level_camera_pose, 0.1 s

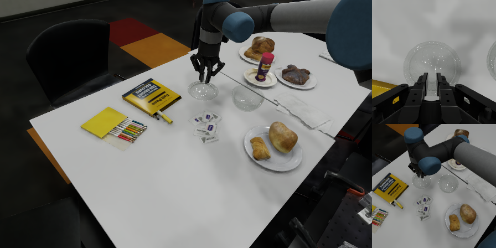R 110 522 774, 1 100 -1, 91 -1 -42, 14. Camera 608, 5 71 71, 100 -7 0
R528630443501600499591499458014

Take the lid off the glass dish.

R526631444500600499591499458004
